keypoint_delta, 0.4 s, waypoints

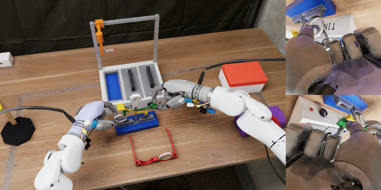R 45 768 544, -56 81 -16, 27 0 -96, 9, tips -57 -152 226, -55 -168 227, -30 -142 132, -9 -145 128, 10 -152 121. L -93 804 513, 54 81 22, -33 -4 94, 2, tips -49 166 209, -49 178 212, -24 158 120, -4 160 116, 15 165 107. Camera 885, 0 79 61, 100 0 0

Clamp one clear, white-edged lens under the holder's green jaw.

R500500500501500496498500504t500500500i500500500 L518511505501500495498500503t500499500i500500500m500500500r500500500
